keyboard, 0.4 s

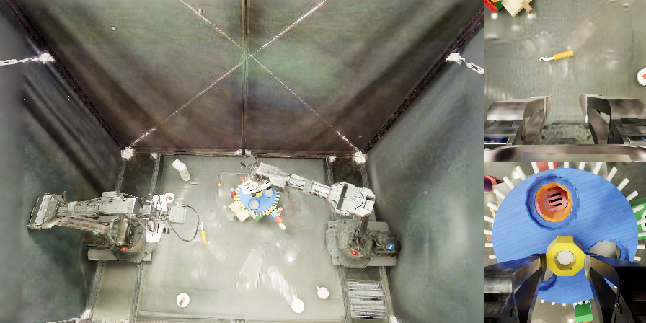R 75 1098 401, 0 100 1, 90 0 44, 36. L -250 975 232, 29 96 0, -2 0 -100, 30. Camera 1250, 1 90 44, 100 -1 0

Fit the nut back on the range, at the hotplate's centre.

R> a1 f4 s1 e44 x36 L> x1
